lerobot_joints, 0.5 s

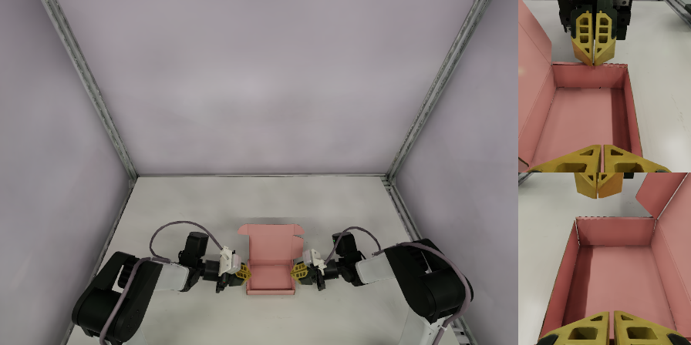R joints 14 108 36 19 -67 -52, 274 -77 53, 0 96 -30, 100 0 1, 0. L joints -17 101 35 19 66 45, 261 66 78, -1 -95 -30, -100 1 2, 0. Camera -73 42 861, 70 -2 -71, -1 -100 1
{"right_j1.pos": 13.9, "right_j2.pos": 107.8, "right_j3.pos": 36.2, "right_j4.pos": 19.2, "right_j5.pos": -67.4, "right_j6.pos": -51.8, "right_grip.pos": 0, "left_j1.pos": -16.8, "left_j2.pos": 101.1, "left_j3.pos": 34.6, "left_j4.pos": 18.7, "left_j5.pos": 66.4, "left_j6.pos": 44.5, "left_grip.pos": 0}

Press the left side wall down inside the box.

{"right_j1.pos": 13.3, "right_j2.pos": 108.7, "right_j3.pos": 35.3, "right_j4.pos": 19.7, "right_j5.pos": -67.5, "right_j6.pos": -51.6, "right_grip.pos": 0, "left_j1.pos": -16.8, "left_j2.pos": 101.1, "left_j3.pos": 34.6, "left_j4.pos": 18.7, "left_j5.pos": 66.4, "left_j6.pos": 44.5, "left_grip.pos": 0}
